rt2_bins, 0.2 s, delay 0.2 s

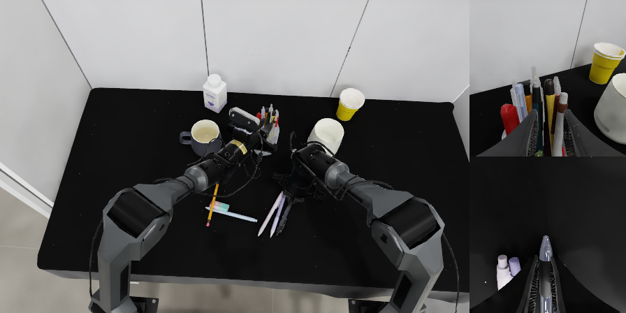R 306 -112 13, -3 2 -100, -42 -91 -1, 8. L 472 -29 131, 78 -56 -29, -55 -83 12, 20. Camera -48 51 900, 48 0 -88, 2 -100 1

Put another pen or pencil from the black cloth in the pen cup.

0 128 128 137 129 127 128 255 116 139 126 135 146 130 204
